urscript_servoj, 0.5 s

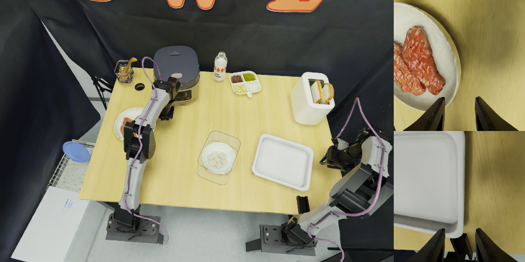R joints -36 104 85 -75 -14 -20, 279 -468 128, 7 24 -97, -27 -93 -25, 29. L joints -13 141 134 -84 -21 -13, 471 270 99, 5 35 -94, 1 -94 -35, 28. Camera -100 49 1009, 49 3 -87, 7 -100 0
servoj([-0.6258, 1.8192, 1.4773, -1.3142, -0.2374, -0.3516]) # right
rq_move(171) # right
servoj([-0.2225, 2.4672, 2.3409, -1.4742, -0.3589, -0.2263]) # left
rq_move(176) # left

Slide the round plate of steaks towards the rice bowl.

servoj([-0.2018, 2.4539, 2.2972, -1.4729, -0.3345, -0.2164]) # left
rq_move(175) # left
